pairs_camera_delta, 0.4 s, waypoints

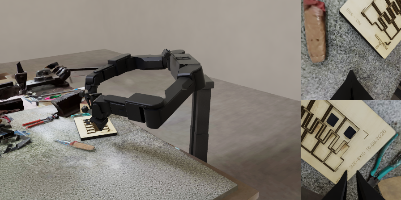R -355 46 1907, -3 99 11, -86 -8 50, 15. L -252 146 1583, -10 77 63, 43 -54 72, 0. Base. Camera 775, 0 -94 -34

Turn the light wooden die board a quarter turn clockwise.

R: position x=+24 y=-12 z=+40 rotation rx=-2.1 ry=+23.2 rz=+5.1 grip=-15 | L: position x=-41 y=-2 z=+25 rotation rx=+0.9 ry=-3.1 rz=-2.3 grip=+1
